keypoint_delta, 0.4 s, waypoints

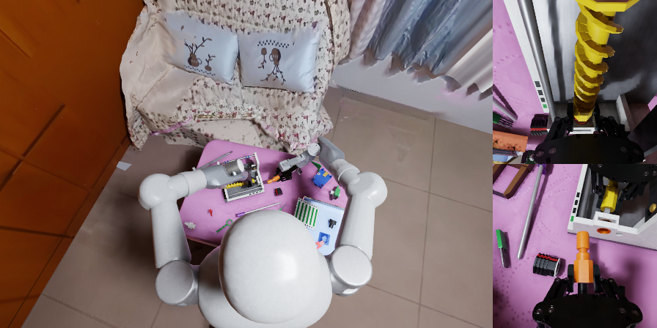R 144 1188 404, -65 70 -29, -44 -5 89, 24. L 8 1206 390, 32 94 8, -26 1 97, 24. Camera 1262, -1 93 37, 100 2 0

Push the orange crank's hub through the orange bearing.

R498521506480498537507501497 L500500500506500477494500523
